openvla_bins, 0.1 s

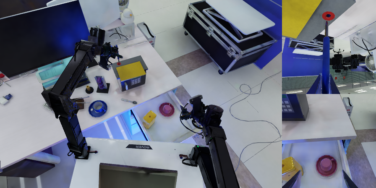R 250 63 814, -35 -45 82, 92 -33 22, 55. L -139 -242 819, 39 -20 90, -84 -48 25, 11. Camera 873, 2 -50 -87

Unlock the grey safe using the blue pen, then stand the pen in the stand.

128 128 128 128 128 128 159 127 129 130 128 128 128 0
